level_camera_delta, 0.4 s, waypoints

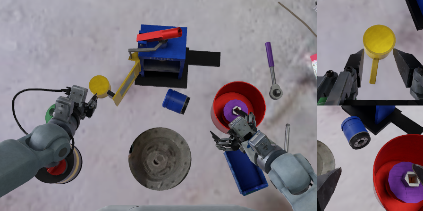R 192 1176 184, -42 72 55, 74 -7 67, 95. L -218 1210 277, 18 78 61, 96 0 -28, 40. Camera 1329, 0 98 19, 100 0 0

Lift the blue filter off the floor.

R408538549501466479499 L494530465492504502499
